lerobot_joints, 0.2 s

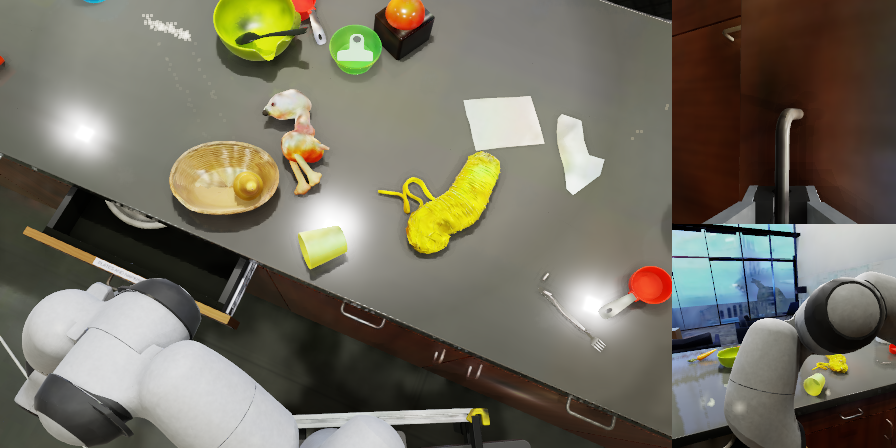R joints 44 61 24 -101 -96 93 112, 382 438 -102, 82 -42 -38, 34 -17 93, 7. Camera 146 -22 1004, 31 -2 -95, -8 -100 0
{"j1.pos": 43.5, "j2.pos": 60.8, "j3.pos": 24.4, "j4.pos": -101.0, "j5.pos": -95.7, "j6.pos": 93.4, "j7.pos": 111.9, "grip.pos": 10}

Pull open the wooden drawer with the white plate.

{"j1.pos": 46.2, "j2.pos": 61.9, "j3.pos": 26.0, "j4.pos": -99.9, "j5.pos": -93.3, "j6.pos": 90.4, "j7.pos": 112.5, "grip.pos": 0}
